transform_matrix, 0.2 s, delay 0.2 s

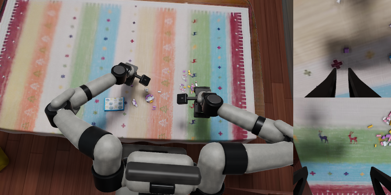R 302 -182 136, 0 0 -100, 100 -1 0, 89. L 442 151 41, -1 2 -100, -94 35 2, 17. Camera -4 39 1221, 29 1 -96, 5 -100 0
right matrix: 0.006 1.000 0.001 0.302 1.000 -0.006 -0.002 -0.182 -0.002 0.001 -1.000 0.136; gripper: 0.089
left matrix: -0.345 -0.938 -0.010 0.442 -0.938 0.345 0.018 0.151 -0.013 0.016 -1.000 0.041; gripper: 0.017

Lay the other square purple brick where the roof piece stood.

left matrix: -0.317 -0.948 -0.003 0.428 -0.948 0.317 0.008 0.137 -0.007 0.005 -1.000 0.040; gripper: 0.018
